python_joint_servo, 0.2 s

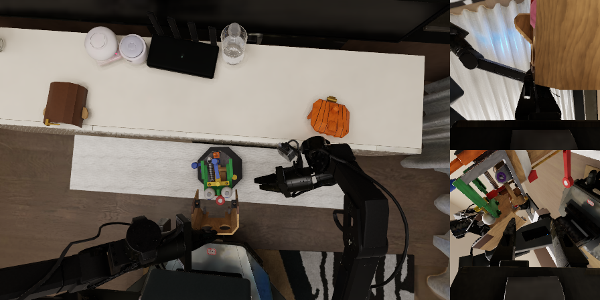R joints 9 122 -96 66 65 -2, 336 -132 116, -26 92 -30, -36 -38 -85, 44. L joints -63 85 -46 -19 -3 -136, 227 -22 249, 17 -86 -48, 98 8 20, 4. Camera 384 -34 870, 5 1 -100, 8 -100 -1
right.servo_j([0.152, 2.126, -1.675, 1.158, 1.141, -0.042])
right.gripper.move(0.044)
left.servo_j([-1.091, 1.486, -0.809, -0.330, -0.059, -2.365])
left.gripper.move(0.004)

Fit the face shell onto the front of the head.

right.gripper.move(0.046)
left.servo_j([-1.100, 1.508, -0.825, -0.345, -0.021, -2.384])
left.gripper.move(0.000)
